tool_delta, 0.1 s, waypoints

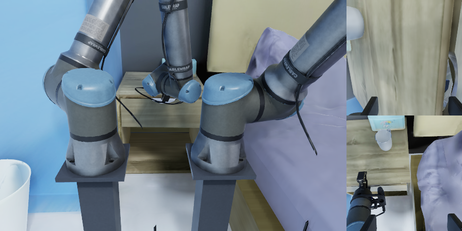R 182 -40 949, -2 88 48, 100 1 4, 88. L -35 358 1117, -20 63 75, 4 77 -64, 88. Camera 376, 2 40 92, 100 -4 0

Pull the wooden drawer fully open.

L503501522500500499500
